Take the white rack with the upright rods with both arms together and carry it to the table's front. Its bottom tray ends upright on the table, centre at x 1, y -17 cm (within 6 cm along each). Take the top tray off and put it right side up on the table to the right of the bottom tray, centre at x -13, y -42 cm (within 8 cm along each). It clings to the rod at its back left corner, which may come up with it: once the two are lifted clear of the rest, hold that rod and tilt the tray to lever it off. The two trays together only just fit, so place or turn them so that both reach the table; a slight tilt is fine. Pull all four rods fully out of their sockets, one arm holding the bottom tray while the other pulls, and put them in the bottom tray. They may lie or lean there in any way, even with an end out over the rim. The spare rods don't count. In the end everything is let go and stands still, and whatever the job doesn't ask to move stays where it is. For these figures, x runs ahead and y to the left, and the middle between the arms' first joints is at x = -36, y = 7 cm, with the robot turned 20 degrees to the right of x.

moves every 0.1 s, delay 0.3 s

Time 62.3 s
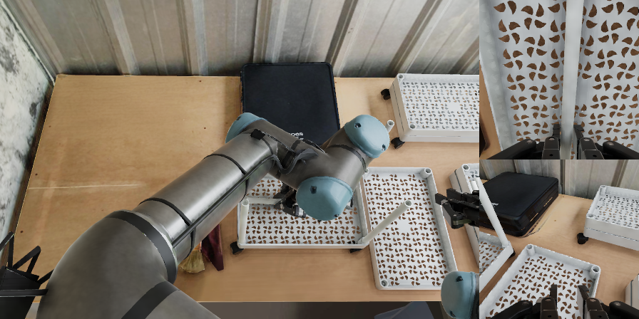C562 R614692330470571564592503539026 L526708331462593498498497400023

R487489511505486503518 L501486500499500498500
R485488512504484503518 L502480501
R485488512503484502518 L503477502500500497500
R484488511503483502508 L506478506499501493500
R483488511502483502500 L509480508498502489500
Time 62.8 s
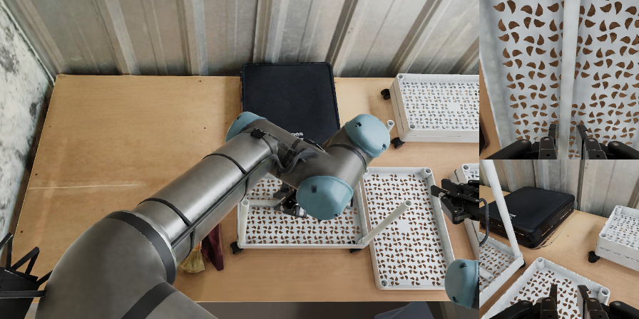C562 R610688334459564565586502551031 L526707331462593497498496400027

R482489511502482503500 L512486512498502486507
R481490511502482504500 L514490515499502484507
R480491510502482505500 L516494518499501483507
R481492509502484505500 L515496518500501484507
R480494509503484505500 L515498517500500485500
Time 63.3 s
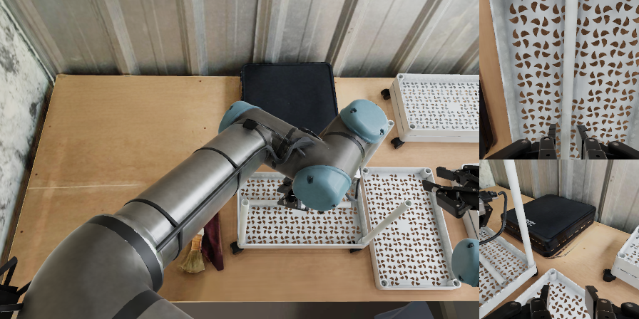C562 R605685337447561558575502566044 L528702333470595496496495400027

R479495509504484506500 L515498517501499486500
R478496509504483506500 L515498518501498486500
R479496508504484506500 L514498517501498488500
R478497507504484507500 L513499516502498489500
R479498507504485507500 L512500515502498490500
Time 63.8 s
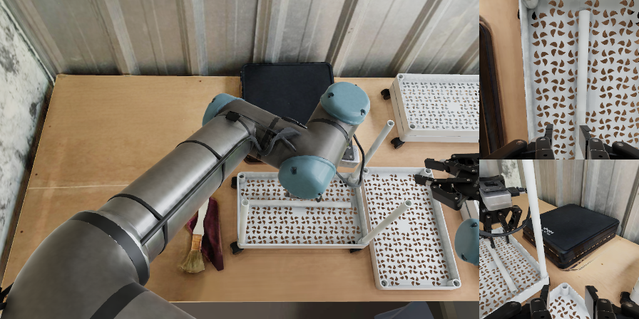C562 R599682340434557550562504578044 L533701338486599496495495400034

R479499506504486508500 L511500515502498491500
R480500506504487507500 L510501513501498491500
R483500505504489506500 L508501510501499493500
R485501505504490506500 L506501509501499494500
R486501504503491506500 L505501507501499495500
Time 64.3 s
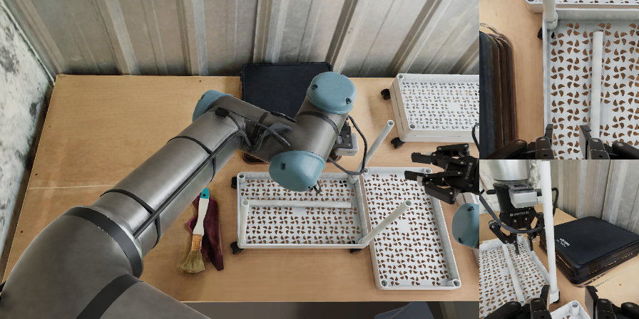C562 R593681343423550540548504587044 L537701343497600497497497400034

R486501504503492506500 L504501506501499496500
R487501503503492505500 L504501505500499496500
R488501503503493505500 L504501505500499497500
R489502502503493504500 L503501504
R491502502502494504500 L503500504500499498500
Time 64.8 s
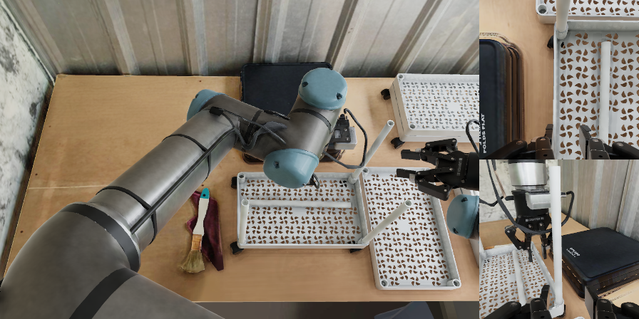C562 R588681344416543534539503592044 L539701346504600499498499400034

R492502502502495503500 L503500504
R492502502501495503500 L503499504501499498500
R493501502501496503500 L502500504
R493501501501496503500 L502500504
R494501501501497503500 L502500503500500498500
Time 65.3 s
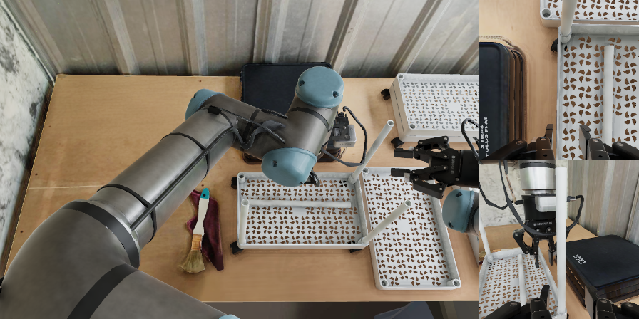C562 R585682345412539529532502595044 L540701347506600499499499400034

R494501501501497503500 L501500502
R495502501501497502500 L501500502
R495502501501497502500 L501500502
R495502501501497502500 L502500502500500499500
R495501501501497502500 L502500502
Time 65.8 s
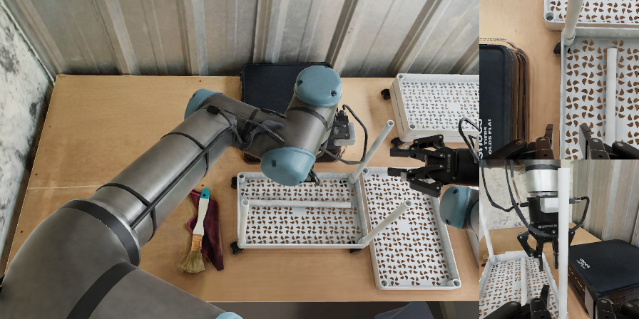C562 R583682345410536526529502596044 L540701348508600499499499400034

R495501501501498502500 L502500502501499499500
R495501501501498502500 L502499502
R496501501501498502500 L501499502
R496501501501498502500 L501500502500499498500
R496501501501497502500
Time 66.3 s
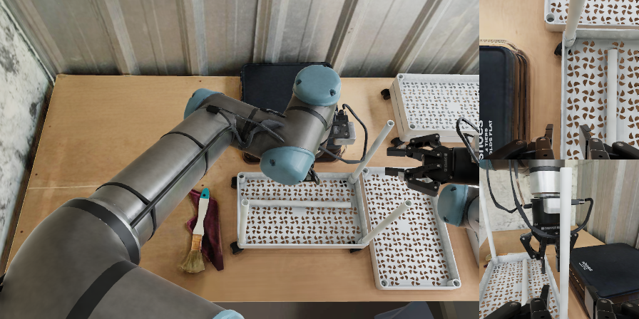C562 R582682345409534524526501597044 L541701348509600499499499400034

R496502501501497502500
R497501501
R497501500
R498501500
hold
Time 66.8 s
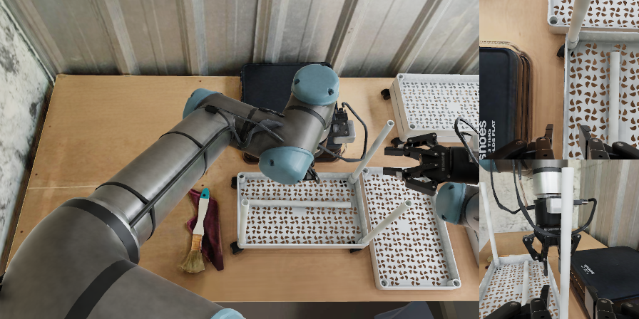C562 R581682346408532522524500597044 L541701349510599500500500400034

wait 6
R495502501 L501504500
R489504503 L501509500
R484505504 L501513500
R481507504 L501517500
R479508504 L501518500
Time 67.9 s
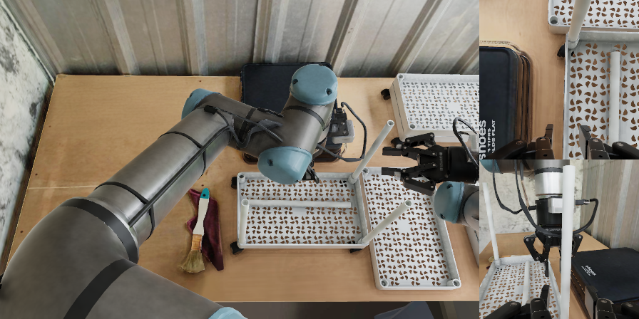C562 R580683346407531521522500597044 L541701349510599500500499400034

R479508504 L501518500
R480508504 L501517500
R482507503 L501516500
R484506503 L501514500
R489504502500500500460 L501511499500500500467
